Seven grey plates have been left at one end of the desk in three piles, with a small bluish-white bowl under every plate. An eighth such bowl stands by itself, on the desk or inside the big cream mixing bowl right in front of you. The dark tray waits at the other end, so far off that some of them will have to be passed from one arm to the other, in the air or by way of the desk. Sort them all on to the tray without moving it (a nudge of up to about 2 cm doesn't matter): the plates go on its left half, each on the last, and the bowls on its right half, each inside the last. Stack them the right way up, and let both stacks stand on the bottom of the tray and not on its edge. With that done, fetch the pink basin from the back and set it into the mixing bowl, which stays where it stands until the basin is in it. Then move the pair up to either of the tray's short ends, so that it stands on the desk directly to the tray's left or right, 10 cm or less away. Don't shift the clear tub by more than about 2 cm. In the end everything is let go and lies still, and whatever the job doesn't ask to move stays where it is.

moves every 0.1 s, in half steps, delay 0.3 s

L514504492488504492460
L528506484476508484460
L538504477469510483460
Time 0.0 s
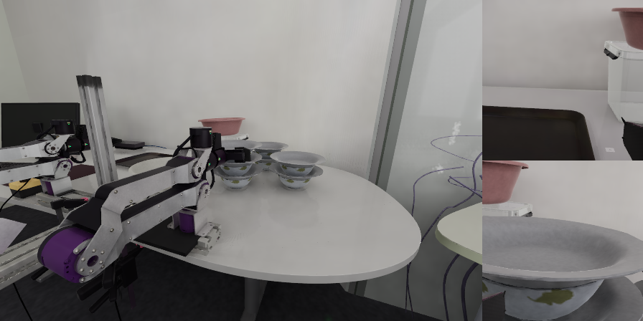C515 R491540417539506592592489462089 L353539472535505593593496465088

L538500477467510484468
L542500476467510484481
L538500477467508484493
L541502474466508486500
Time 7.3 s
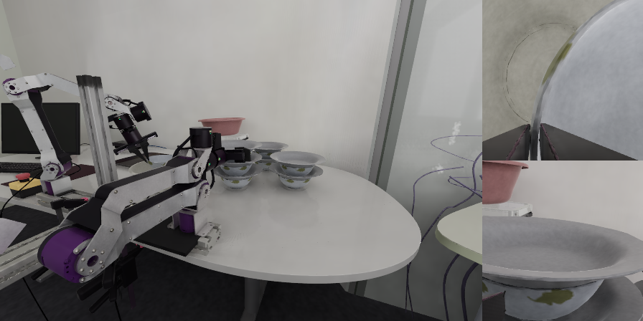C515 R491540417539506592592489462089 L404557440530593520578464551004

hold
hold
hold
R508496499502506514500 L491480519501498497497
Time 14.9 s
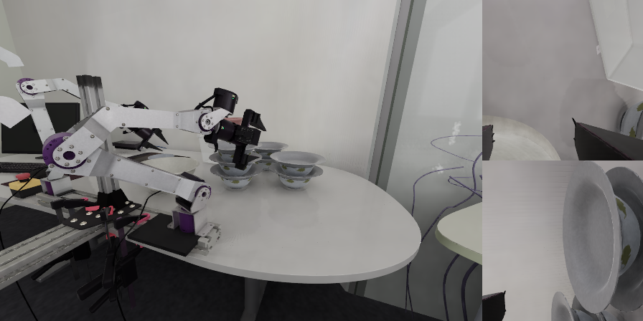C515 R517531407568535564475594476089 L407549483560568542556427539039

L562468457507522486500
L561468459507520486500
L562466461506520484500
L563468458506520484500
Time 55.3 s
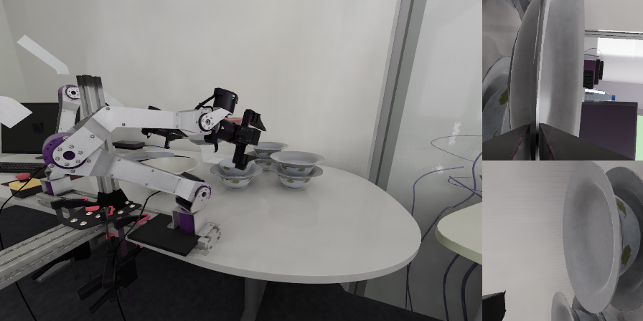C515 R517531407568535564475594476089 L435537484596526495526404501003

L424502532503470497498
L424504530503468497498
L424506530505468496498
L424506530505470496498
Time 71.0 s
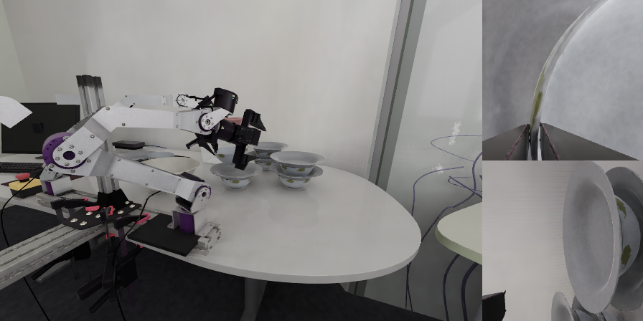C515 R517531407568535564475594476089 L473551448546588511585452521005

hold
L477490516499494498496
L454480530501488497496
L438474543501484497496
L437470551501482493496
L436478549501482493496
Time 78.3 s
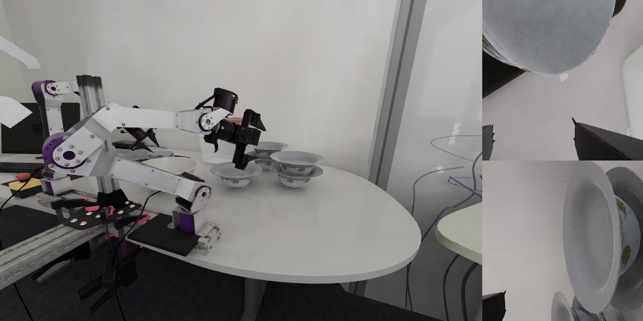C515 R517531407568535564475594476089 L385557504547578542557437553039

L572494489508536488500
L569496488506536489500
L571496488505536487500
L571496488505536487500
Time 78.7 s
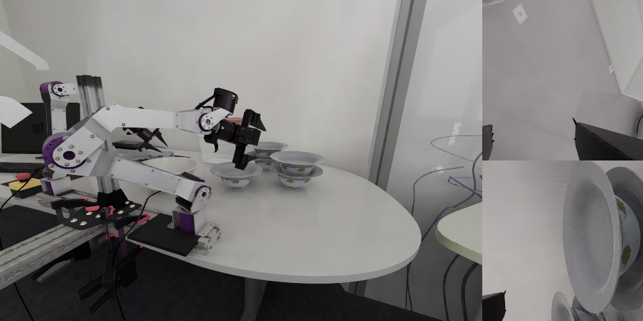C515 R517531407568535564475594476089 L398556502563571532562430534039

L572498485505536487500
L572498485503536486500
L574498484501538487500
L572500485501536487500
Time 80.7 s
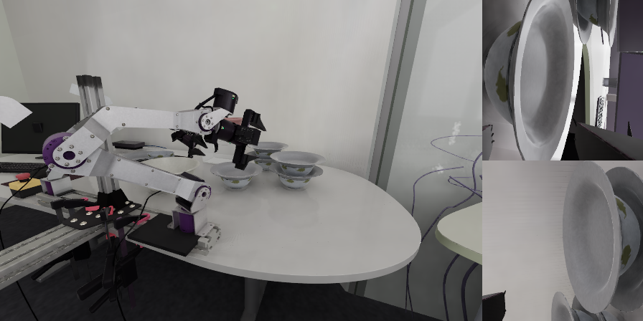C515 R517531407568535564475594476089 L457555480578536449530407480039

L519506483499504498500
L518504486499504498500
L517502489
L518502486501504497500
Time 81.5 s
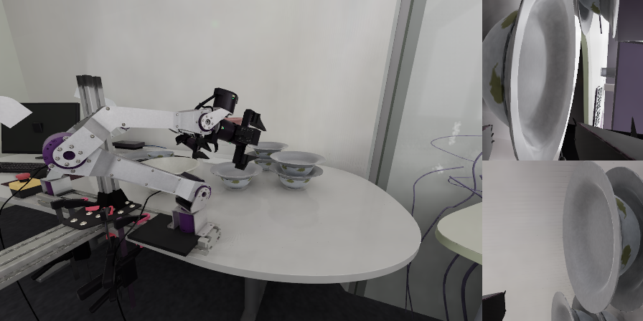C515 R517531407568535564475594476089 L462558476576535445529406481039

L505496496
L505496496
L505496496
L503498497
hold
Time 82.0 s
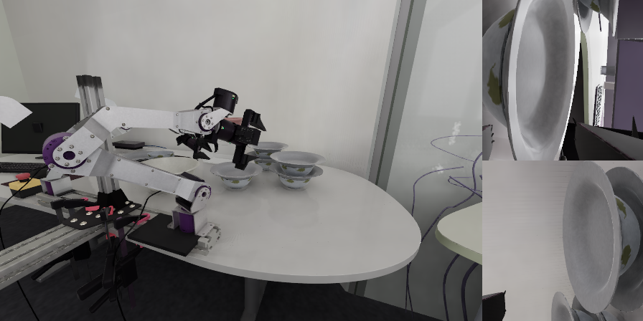C515 R517531407568535564475594476089 L463558475576534445528406480039

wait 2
L514512492497502499500
L525524483496502495500
L531534476
L529540471
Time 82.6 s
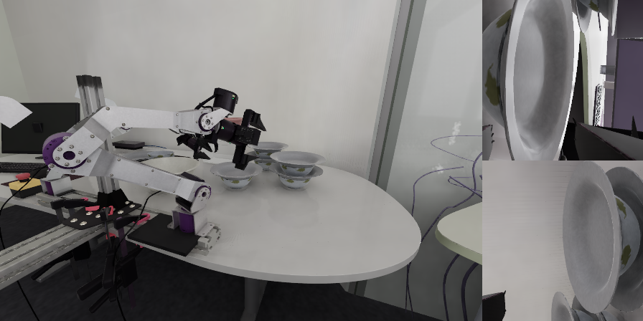C515 R517531407568535564475594476089 L464558475576534445527406480039

L530538472498500501500
L532534473
L527530478
L522526480
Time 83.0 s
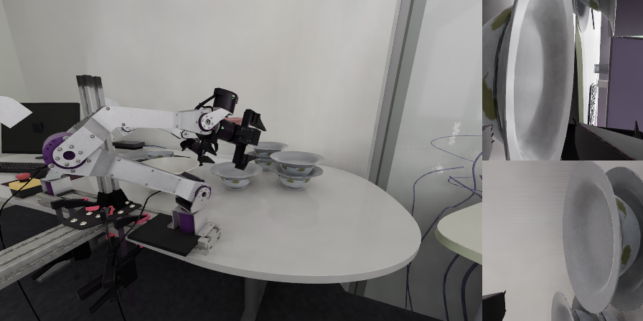C515 R517531407568535564475594476089 L469561471577531444524405481039

L516520487500500500483
L514514492500500500483
L507508497500500500468
L503506501500500500476
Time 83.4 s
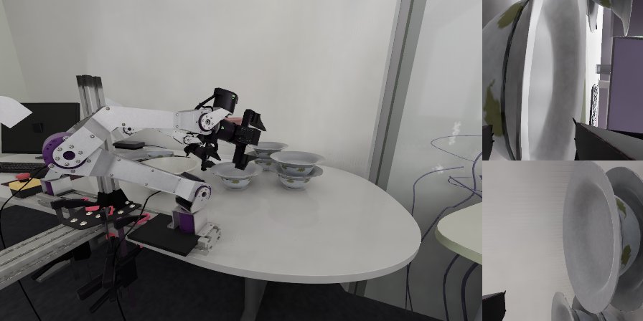C515 R517531407568535564475594476089 L474566467577531444525405482039

L501502502500500500490
hold
hold
hold
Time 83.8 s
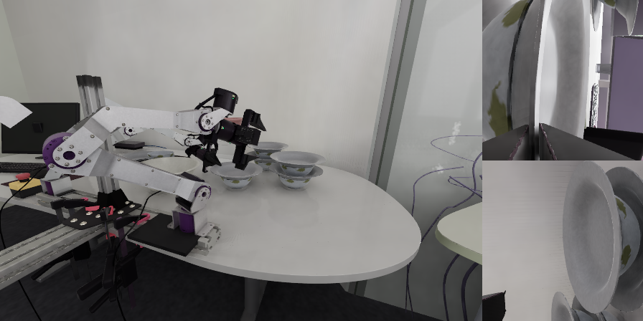C515 R517531407568535564475594476089 L476568465576530443525405482003

L499488503
L499476503
L501462502499498498498
L501450502
L500440500501500493498
L501436502500502494498
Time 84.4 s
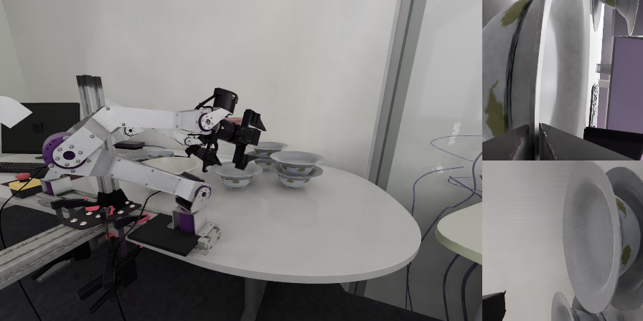C515 R517531407568535564475594476089 L476568465576531443526405483003

L500454500500502494498
L500472500
L500484500
L498488501
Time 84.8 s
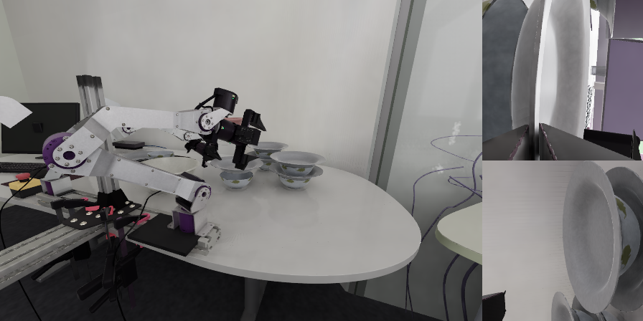C515 R517531407568535564475594476089 L476561465577530443525405484003

L498486501
L500488500
L500490500
L501496502
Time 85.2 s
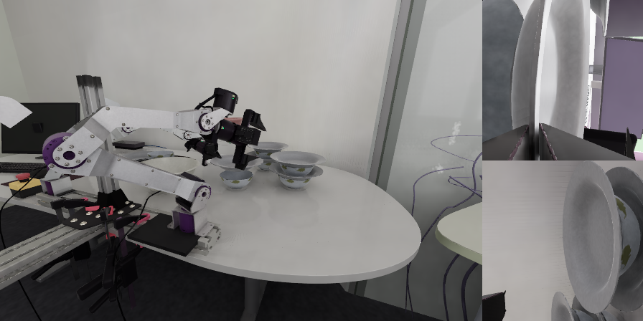C515 R517531407568535564475594476089 L476559465577529443524404484003

L498500501
hold
hold
hold
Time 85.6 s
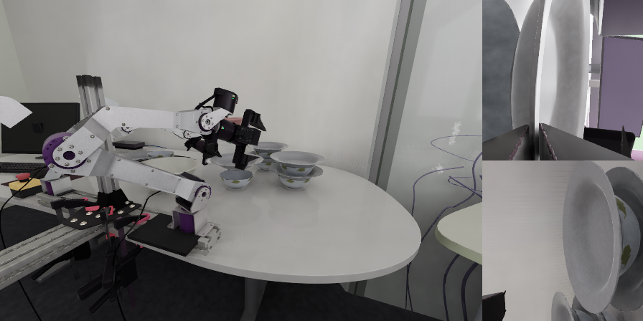C515 R517531407568535564475594476089 L476558465577528443523404483003

hold
R480518515492494508460 L492476516501496502498
R460534528485488515460 L484454533502494504498
R445544539480482519461 L473442548506490504498
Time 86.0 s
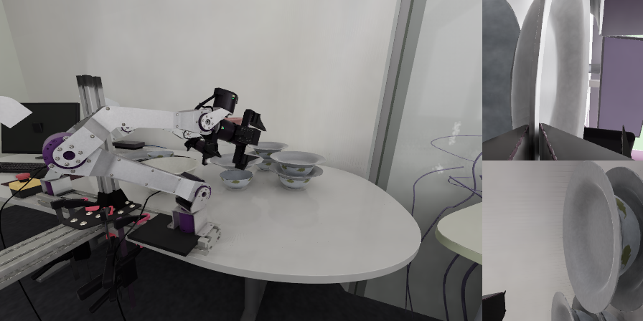C515 R517531407568535564475594476089 L476558465577528443523404483003

R443542539480482519480 L467442555510486502498
R443542539479482517492 L457452553507484506498
R445544539477482518500 L451460549505484507498
R445546539477482518500 L444468543505480507498
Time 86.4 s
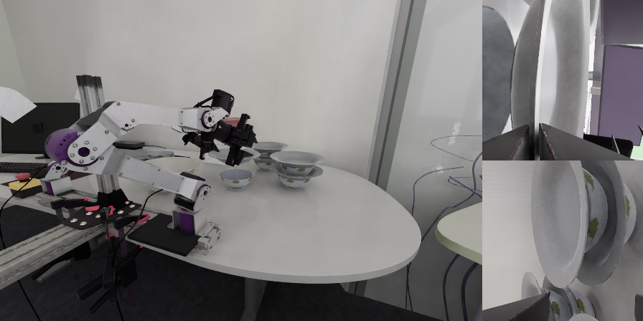C515 R510537411560547565468588466040 L472551471579531447527405484003

R446546538477482516500 L438474539505478507498
R446546538476482515500 L433478531503476507498
R446548538474484515500 L428482526503474507498
R446550538473484513500 L423488519502472506498
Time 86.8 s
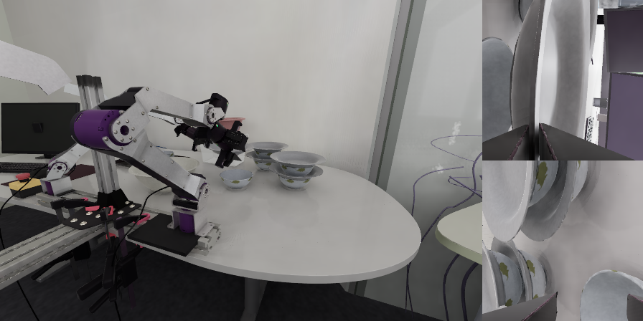C515 R500545418546562563462578451036 L463544480583536457532407484003

R448550537475484513500 L421490514502472506498
R454554535477484512500 L420496510502472506498
R460558534476486510500 L421498509503472503498
R475538523485492506500 L422500507503472503498
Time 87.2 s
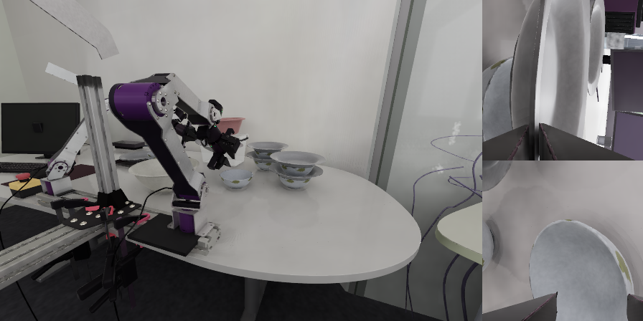C515 R490553426533575557461566436036 L450542485588540473539408490003

R488516512494496502500 L422502507502470504498
R496502506 L422502507502470504498
R498498505 L421502507502470504498
R497498503 L421502509501470502498
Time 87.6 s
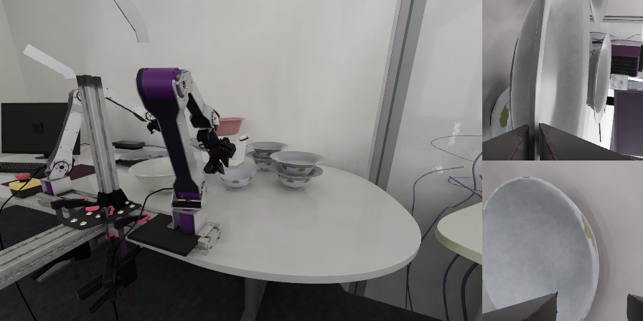C515 R484562430526583549463555425036 L437542487590542488542409495003

L422502511503470501498
L423500513503470503498
L422500516502470504498
L423496519503470501498
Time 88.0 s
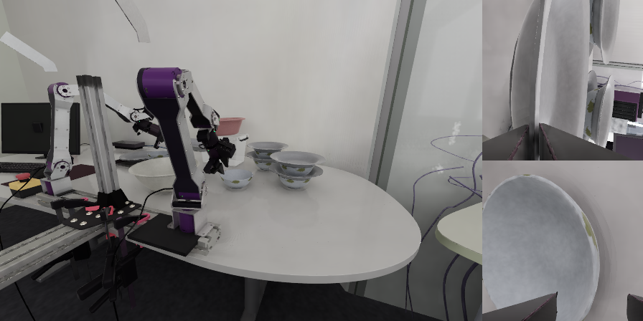C515 R484562430526583549463555425036 L421543489589544508544410506003

L422494522503470501498
L424492526503468501498
L425490529503468501498
L428488530503470501498
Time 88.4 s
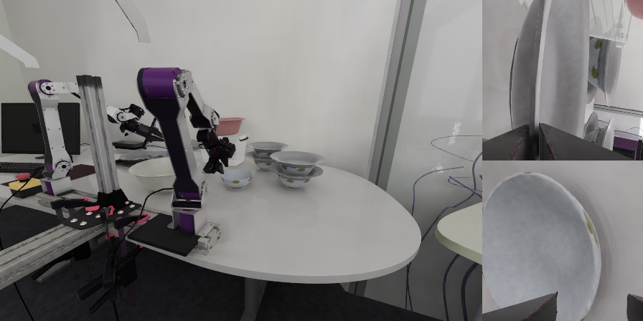C515 R484562431525583549463556426036 L406543492585545525543411514003

L427490533503470501498
L429490537503468501498
L429492538502468499498
L430492540502470499498
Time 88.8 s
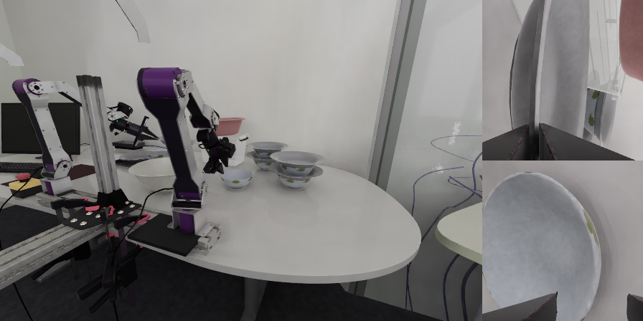C515 R484562431525583549463556426036 L394542497580545540540411522003

L429494543503470501498
L430496545503470501498
L432498546504470500498
L432504546504468500498
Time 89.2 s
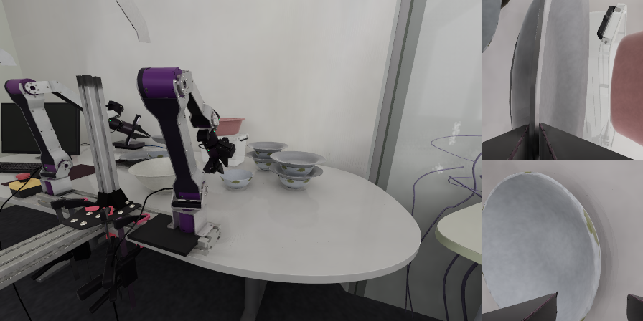C515 R484562431525583549463556426036 L379540504569545556534411530003

L430512545502468499498
L431520542502470499498
L431524542502470499498
L433530541502470499498
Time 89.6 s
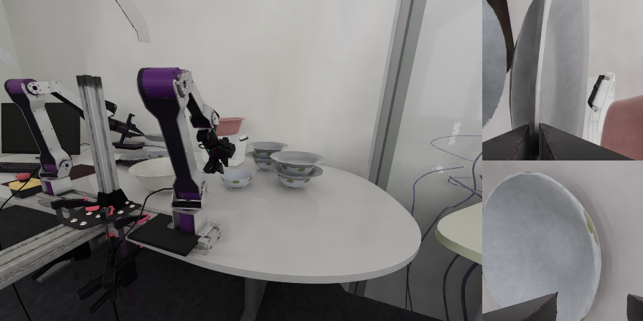C515 R484562431525583549463556426036 L367539513557543570527410534003

L435536541503470501498
L436542538503470501498
L437546535502470499498
L439550535500472500498
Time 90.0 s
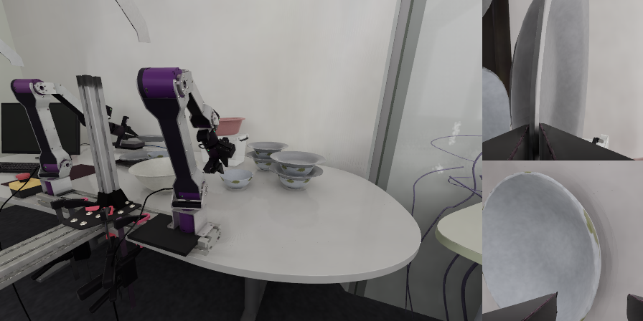C515 R484562431525583549463556426036 L356542519545541580519409536003

L442554533500474500498
L445560530502474499498
L448566526503476501498
L467550514499486503498
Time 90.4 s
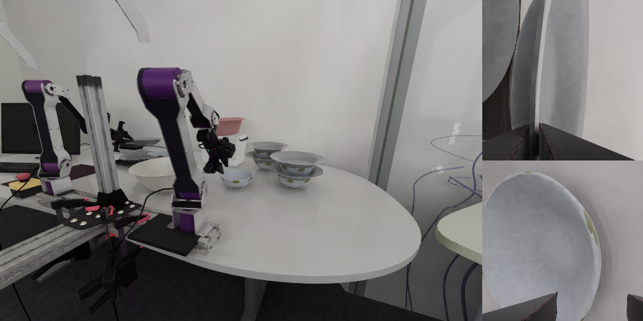C515 R484562431525583549463556426036 L343549527527538589511407536003

L476548510496488502498
L477542512500488500498
L477546512501488502498
L484538504498492501498
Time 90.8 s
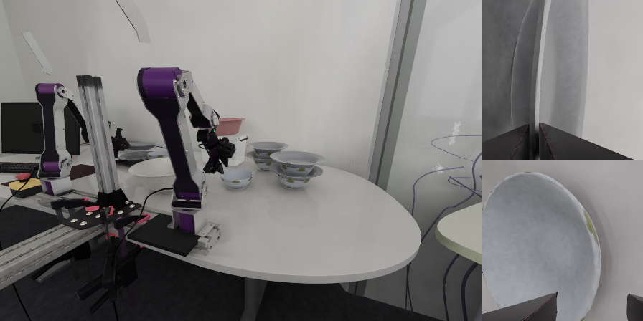C515 R484562431525583549463556426036 L335558531517536592506407536003

L490532502
L494524502
L494526502
L494526500
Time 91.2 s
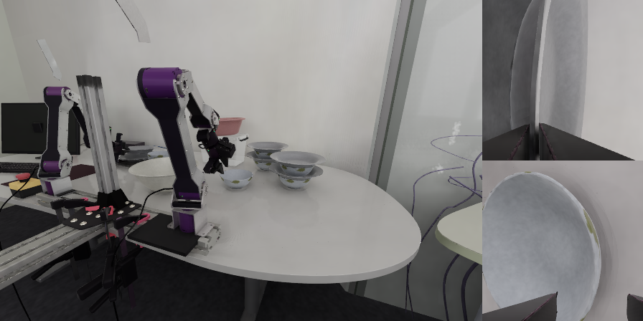C515 R484562431525583549463556426036 L333565533512536592504407536003

L496522500
L494520500
L494520502
L494520502
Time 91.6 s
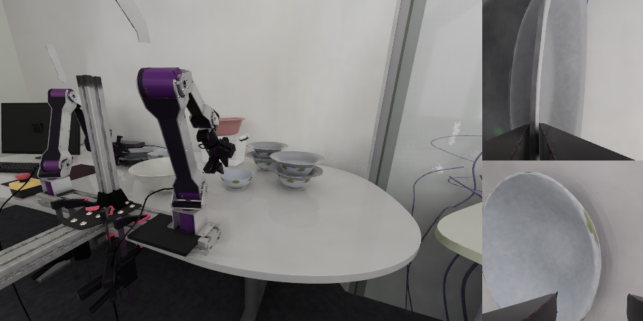C515 R484562431525583549463556426036 L332569533512536593504407536003

L496514500
L496506500501496502516
L496502502501496502516
L496504502501498502511
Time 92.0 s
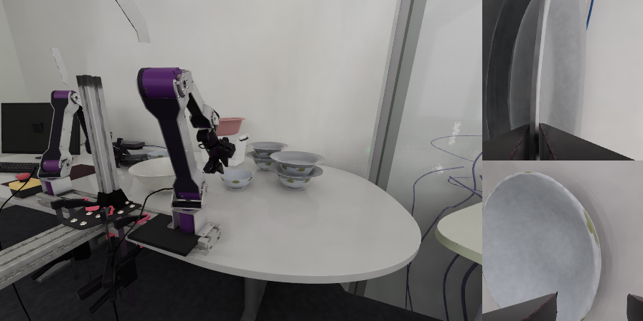C515 R484562431525583549463556426036 L332571533512536593504407536003

L496506500
L497506499
L497506499
L497506499
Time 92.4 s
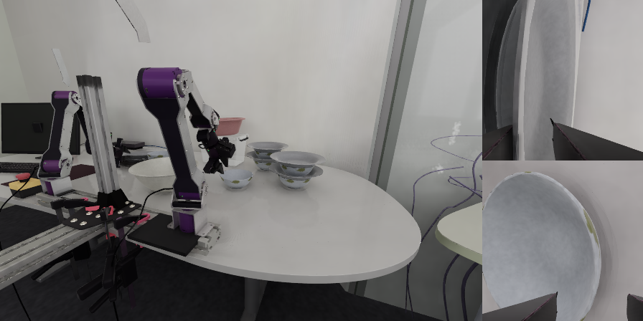C515 R484562431525583549463556426036 L332571533512535593504406534017

hold
hold
hold
hold
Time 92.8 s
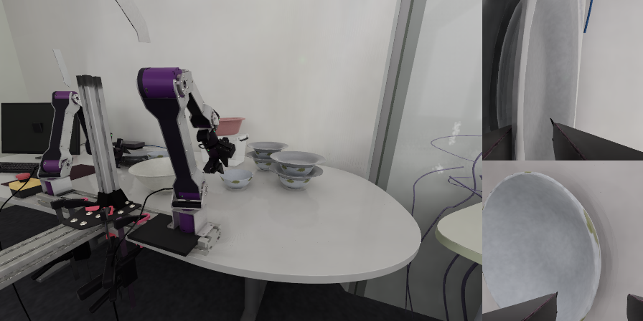C515 R484562431525583549463556426036 L332572533511535593504406535017

R505514507494500502500
R508526514490500506500
R511536517487500505500
R515538515489502505500
R513542516493502503500
R516546517
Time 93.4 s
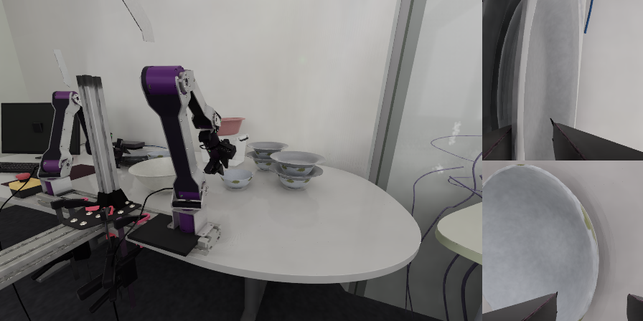C515 R484565433523585547462552424036 L332572533511535593504406535017

R513542514
R512540508
R509530505496500500486
R507522501496500500485
